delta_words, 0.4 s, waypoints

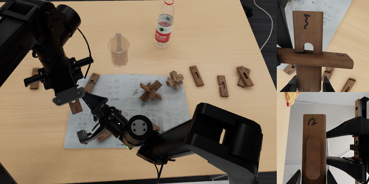R -131 542 268, -77 -15 62, 6 -98 -16, 28. L -180 529 293, 3 100 -6, -91 0 -43, 28. Camera 704, 3 88 47, 100 -3 0

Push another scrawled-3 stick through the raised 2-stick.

R left 4 up 1 away 9 ccw 1 tipright 1 close 28 L left 1 up 1 tipaway 0 close 27
